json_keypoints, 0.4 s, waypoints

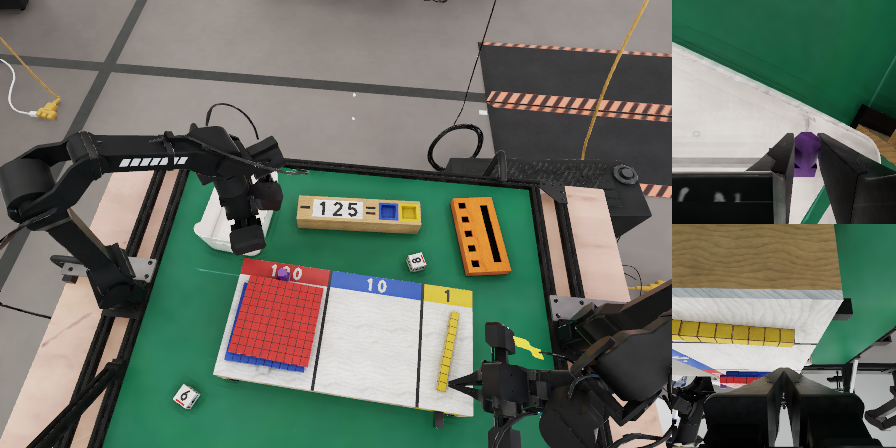R -125 -181 137, 4 76 -65, -100 5 -1, 0. L 144 221 67, -16 -10 -98, -91 -36 19, 14. Camera -198 21 824, 45 3 -89, 9 -100 2
{"right": {"points": [-129.8, -272.1, 214.7, -114.8, -181.6, 136.7, -134.7, -180.7, 136.5]}, "left": {"points": [163.9, 232.8, 185.2, 128.8, 214.8, 70.7, 159.5, 226.9, 64.3]}}

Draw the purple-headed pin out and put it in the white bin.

{"right": {"points": [-128.4, -276.5, 208.7, -114.1, -183.5, 133.6, -134.0, -182.4, 133.8]}, "left": {"points": [163.2, 233.7, 180.3, 133.9, 218.7, 64.4, 152.2, 225.9, 60.6]}}
